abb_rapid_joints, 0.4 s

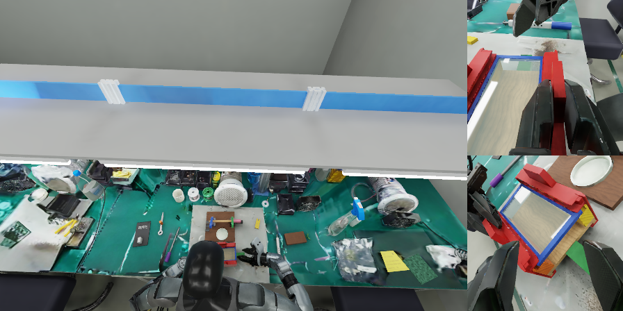R joints 2 -68 7 -23 68 28 45, 178 -112 87, 22 87 -45, 68 -46 -57, 49. L joints 1 50 -33 -33 -20 2 -37, 130 -14 80, 13 -97 -23, -99 -13 1, 8. Camera -48 -66 1090, 64 3 -76, 7 -100 2
T_ROB_R: MoveAbsJ [2.2,-68.2,7.0,-23.1,67.5,28.4,45.3], vmax, fine, tool0;
T_ROB_R: g_MoveTo 49.4;
T_ROB_L: MoveAbsJ [0.7,49.7,-32.6,-32.5,-20.3,1.7,-36.9], vmax, fine, tool0;
T_ROB_L: g_MoveTo 8.2;

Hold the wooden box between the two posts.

T_ROB_R: MoveAbsJ [15.4,-57.0,3.5,-22.3,81.5,24.5,40.4], vmax, fine, tool0;
T_ROB_R: g_MoveTo 49.6;
T_ROB_L: g_MoveTo 0.0;
